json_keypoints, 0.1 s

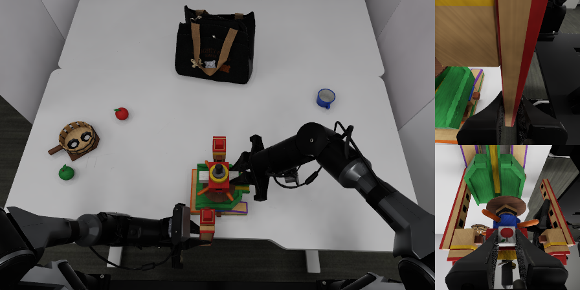R 240 -45 202, -3 64 -77, -100 -3 1, 22. L 118 23 96, 3 -84 -54, -100 -4 0, 15. Camera -3 -9 848, 44 1 -90, 3 -100 0
{"right": {"points": [243.3, -122.1, 293.6, 260.5, -44.5, 201.2, 218.8, -45.8, 201.8]}, "left": {"points": [114.5, 123.4, 161.3, 100.6, 22.1, 96.1, 136.0, 23.4, 96.1]}}

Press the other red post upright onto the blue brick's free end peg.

{"right": {"points": [243.0, -122.1, 293.6, 249.4, -44.9, 201.4, 229.4, -45.5, 201.7]}, "left": {"points": [118.5, 116.0, 167.6, 111.4, 11.7, 107.8, 131.4, 12.3, 107.7]}}
